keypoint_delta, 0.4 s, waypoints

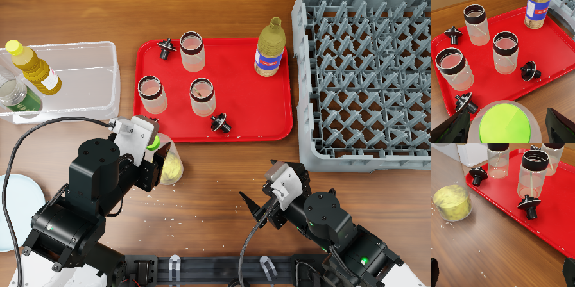R 79 739 161, -63 43 64, 71 -1 70, 94. L -132 659 219, 36 57 74, 90 -1 -43, 60. Camera 889, -2 95 31, 100 2 0

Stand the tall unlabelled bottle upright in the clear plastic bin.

R500500500497500497503500503 L500502502505501497497501500
